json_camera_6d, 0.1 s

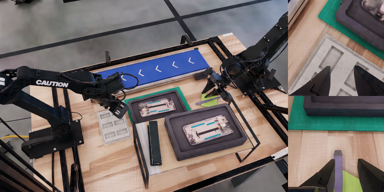R 289 -8 1046, -66 59 46, -31 -77 55, 22. L -126 44 966, 26 31 92, 77 51 -39, 23. Camera 894, 0 -60 -80
{"right": {"position": [0.289, -0.008, 1.046], "rotation": [-0.683, -0.224, -0.695, -0.310, -0.773, 0.553], "gripper": 0.022}, "left": {"position": [-0.126, 0.044, 0.966], "rotation": [0.587, -0.804, 0.100, 0.766, 0.511, -0.389], "gripper": 0.023}}

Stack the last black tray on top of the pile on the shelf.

{"right": {"position": [0.300, -0.025, 1.048], "rotation": [-0.712, -0.194, -0.675, -0.311, -0.774, 0.551], "gripper": 0.023}, "left": {"position": [-0.126, 0.043, 0.966], "rotation": [0.587, -0.804, 0.101, 0.767, 0.511, -0.389], "gripper": 0.024}}
